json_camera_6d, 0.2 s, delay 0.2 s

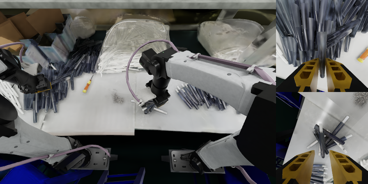R 74 34 535, -4 51 86, -50 -76 43, 34. L -448 -18 574, -8 24 97, 94 -30 16, 13. Camera 573, -1 -48 -88
{"right": {"position": [0.074, 0.034, 0.535], "rotation": [-0.868, 0.410, -0.280, -0.495, -0.755, 0.429], "gripper": 0.034}, "left": {"position": [-0.448, -0.018, 0.574], "rotation": [-0.332, -0.921, 0.204, 0.939, -0.304, 0.158], "gripper": 0.013}}

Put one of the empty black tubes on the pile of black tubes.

{"right": {"position": [0.072, 0.035, 0.535], "rotation": [-0.866, 0.410, -0.287, -0.499, -0.753, 0.429], "gripper": 0.033}, "left": {"position": [-0.455, -0.012, 0.588], "rotation": [-0.282, -0.936, 0.211, 0.957, -0.260, 0.127], "gripper": 0.000}}
